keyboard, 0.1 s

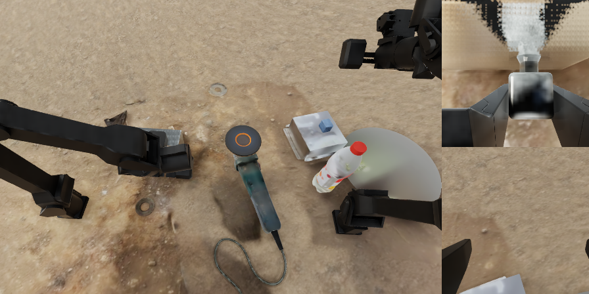R 371 372 494, 3 65 76, 100 1 -5, 86. L -163 594 296, 1 91 42, 100 2 -6, 26. Camera 659, 0 85 52, 100 0 0

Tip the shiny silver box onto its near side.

L> a1 z26
